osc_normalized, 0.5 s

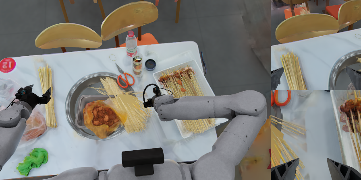R 392 -105 113, 46 5 -89, 17 -99 3, 36. L 457 430 233, 79 -20 -58, -25 -97 -2, 83. Camera 9 17 1285, 35 -2 -94, -10 -100 -1

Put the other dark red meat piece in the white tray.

[-0.067, 0.459, 0.003, 0.034, 0.034, -0.099, 0.10, 0.000, 0.000, 0.000, 0.000, 0.000, 0.000, -1.00]
